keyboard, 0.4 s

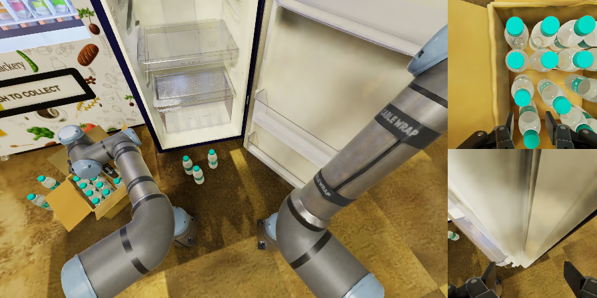R 463 364 305, 2 88 48, 100 2 -7, 88. L -528 869 407, 0 100 0, -76 0 65, 46. Camera 1087, -1 85 53, 100 1 0

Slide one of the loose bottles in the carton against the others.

L> s1 x1
